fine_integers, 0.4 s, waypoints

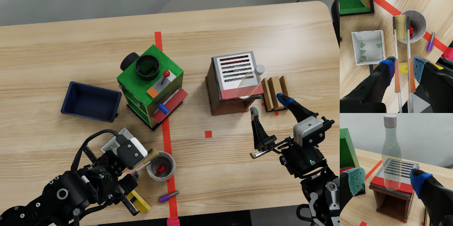R 310 -216 231, 93 35 -8, 35 -94 1, 56. L 209 78 162, 24 -38 -89, -82 -57 2, 21. Camera 149 0 813, 26 -3 -96, -10 -99 0
30976,-21613,23075,-21113,-3981,-19583,5581,20853,7816,16170,25226,-13185,5850,2127

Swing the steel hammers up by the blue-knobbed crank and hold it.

30955,-21663,23030,-21087,-3961,-19578,5554,20624,6255,16324,25981,-13391,5028,0
